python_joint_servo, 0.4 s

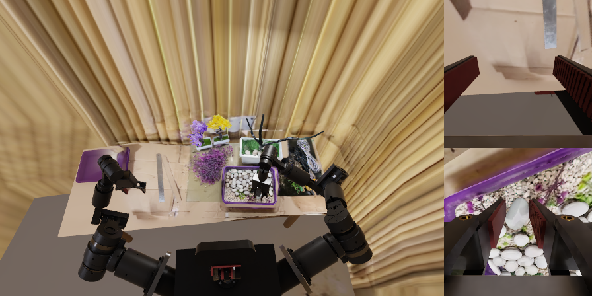R joints -52 65 66 -105 56 114 -90, 354 -210 53, -7 -2 -100, 42 90 -5, 29. L joints 50 72 -96 -113 -48 142 -49, 377 457 173, 1 -3 -100, -1 -100 3, 86. Camera -118 3 1385, 52 -1 -85, -5 -100 -2
right.servo_j([-0.914, 1.128, 1.144, -1.834, 0.980, 1.993, -1.572])
right.gripper.move(0.029)
left.servo_j([0.875, 1.260, -1.672, -1.979, -0.835, 2.472, -0.854])
left.gripper.move(0.086)

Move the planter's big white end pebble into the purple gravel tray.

right.gripper.move(0.044)
